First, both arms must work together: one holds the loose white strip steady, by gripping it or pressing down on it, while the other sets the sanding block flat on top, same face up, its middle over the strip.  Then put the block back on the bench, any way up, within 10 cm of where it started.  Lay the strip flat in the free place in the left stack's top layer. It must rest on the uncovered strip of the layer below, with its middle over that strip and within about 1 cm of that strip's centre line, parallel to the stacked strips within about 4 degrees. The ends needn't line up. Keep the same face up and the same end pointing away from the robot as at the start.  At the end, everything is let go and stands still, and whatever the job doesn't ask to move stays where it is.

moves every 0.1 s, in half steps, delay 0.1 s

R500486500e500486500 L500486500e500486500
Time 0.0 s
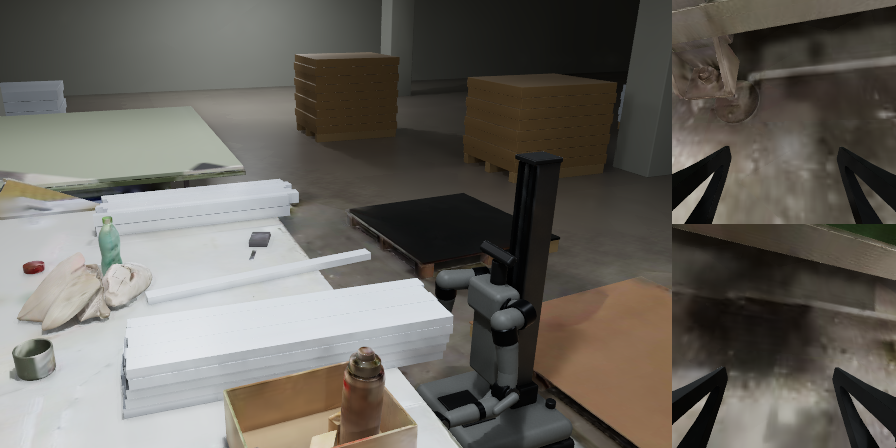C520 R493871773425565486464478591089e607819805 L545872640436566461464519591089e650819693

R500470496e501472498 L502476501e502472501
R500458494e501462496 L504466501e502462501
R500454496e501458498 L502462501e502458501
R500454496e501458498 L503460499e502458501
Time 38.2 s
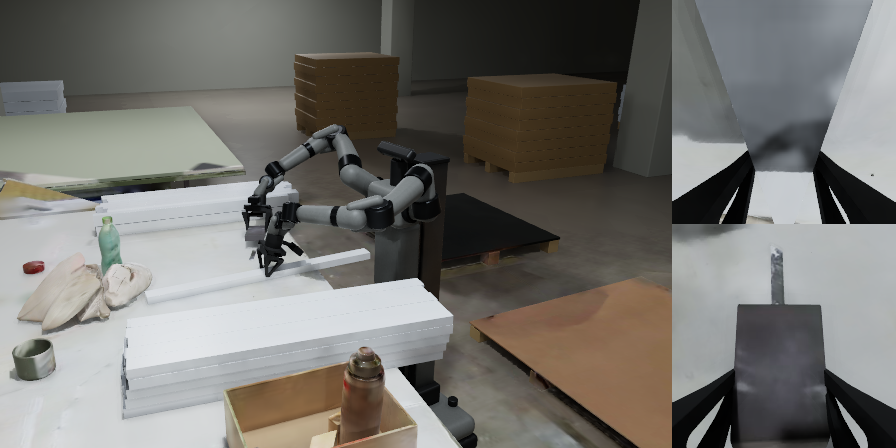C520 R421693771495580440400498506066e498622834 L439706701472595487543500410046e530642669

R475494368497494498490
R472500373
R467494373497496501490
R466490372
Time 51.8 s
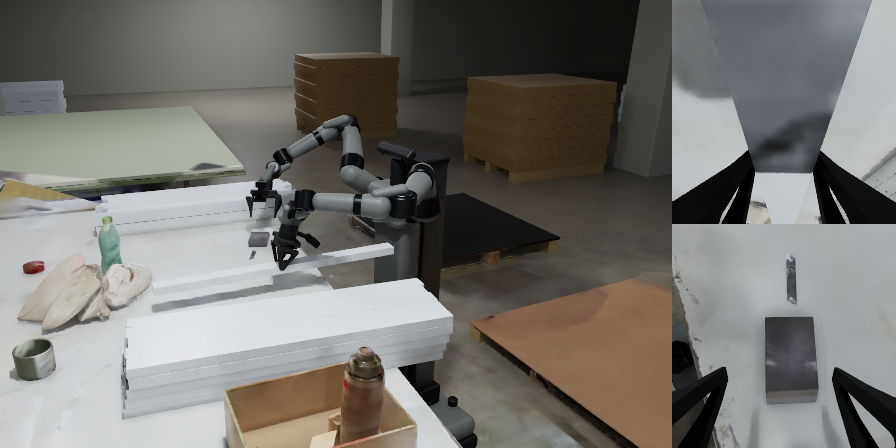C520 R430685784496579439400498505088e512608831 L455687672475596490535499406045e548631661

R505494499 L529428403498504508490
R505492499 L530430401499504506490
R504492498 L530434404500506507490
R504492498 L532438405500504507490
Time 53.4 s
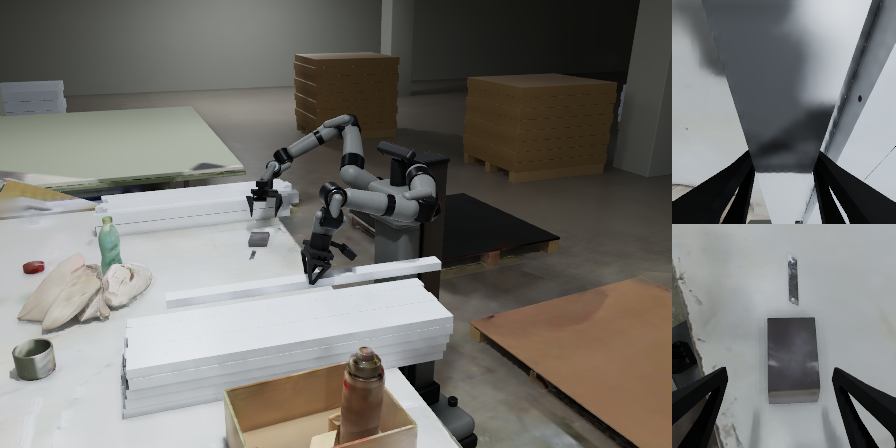C520 R430685784496579439400499505088e512607831 L479676624474596493527500404045e559632655

L491464495498500508490
L491464495496500507490
L490466497496500507490
L491468499499500506490
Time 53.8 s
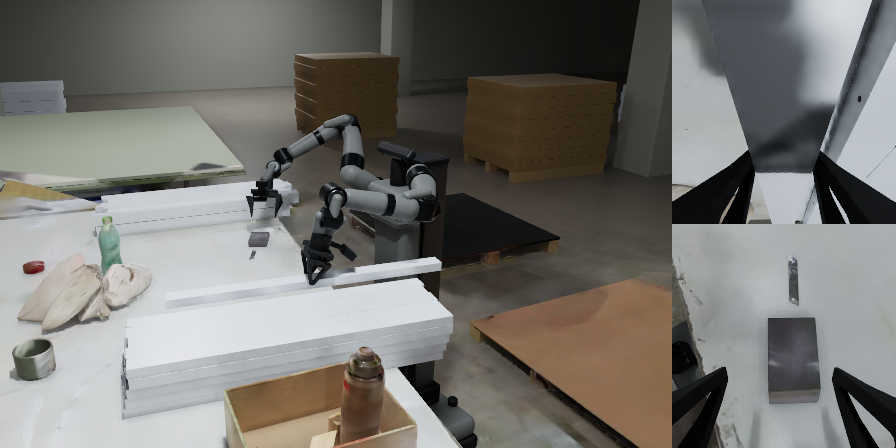C520 R430685784496579439400499505088e512607831 L479676624474596492527500404045e559631655

L491468499499500506490
L491468499498500508490
L490470501498500508490
L493470500499500506490
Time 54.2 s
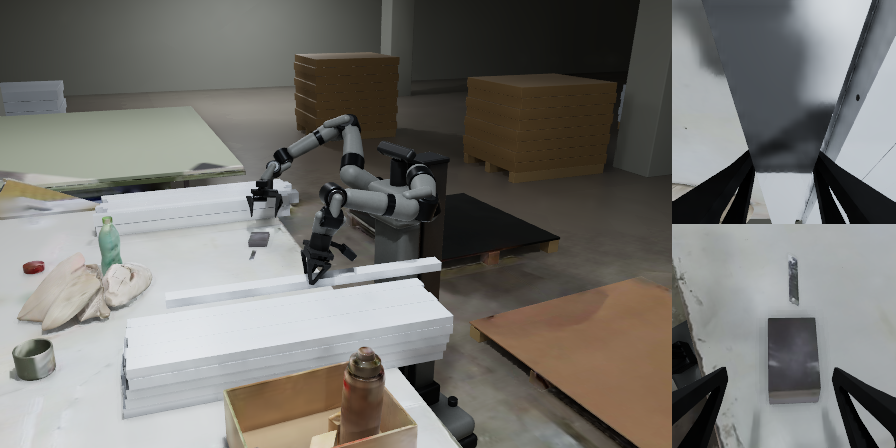C520 R430685784496579439400499505088e512607831 L479676624474596493527500404045e559631655

L492468498496500507490
L492466498496500507490
L492466498498500508490
L494470491498500508490
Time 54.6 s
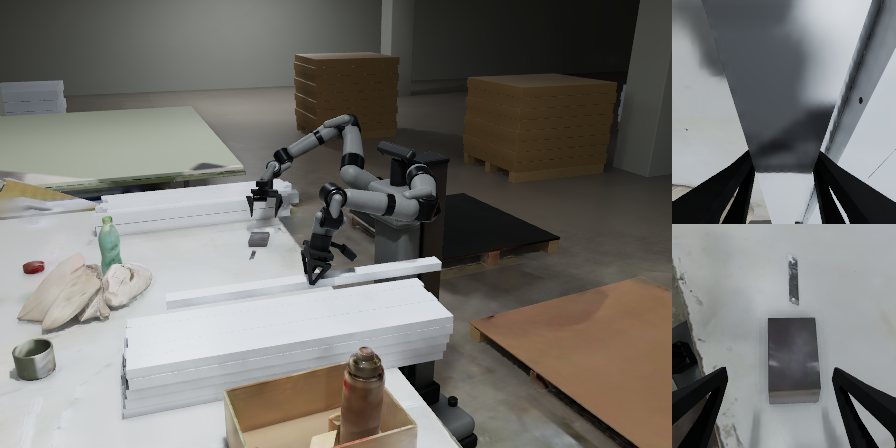C520 R430685784496579439400499505088e512607831 L479676624474596493527500404045e559631655

L494472487498498508490
L495476485499498506490
L494478487499498506490
L496478488499500506490e502480508
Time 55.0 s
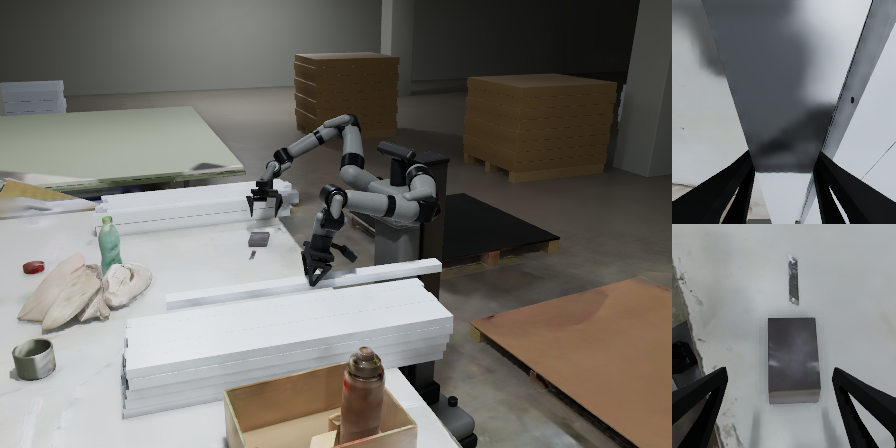C520 R430685784496579439400499505088e512607831 L480676621474596492529500404045e559632655

L495478490499500506490e503476511
L492468486495500509490
L490466485495500509490
L493472489498500508490
